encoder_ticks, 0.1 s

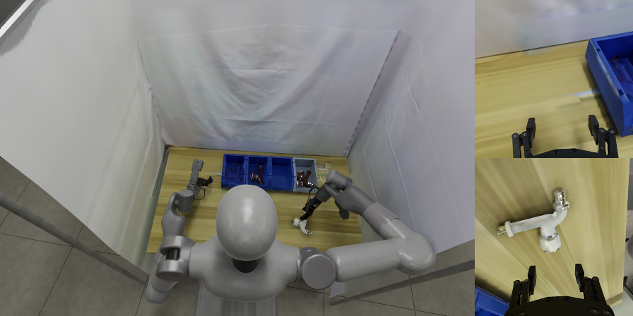R joints 123 75 -137 -108 -139 -44 -69, 297 -276 110, -19 32 -93, -90 32 29, 52. L joints 7 20 4 -126 -29 61 10, 458 218 89, 80 -12 -58, -15 -99 0, 70. Camera -190 33 1282, 55 1 -84, 7 -100 3
3451,2905,488,814,467,1551,1259,52,2129,2279,2090,617,1722,2737,2165,70

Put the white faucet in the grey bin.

3453,2903,483,815,453,1584,1235,53,2129,2279,2090,617,1722,2737,2165,70
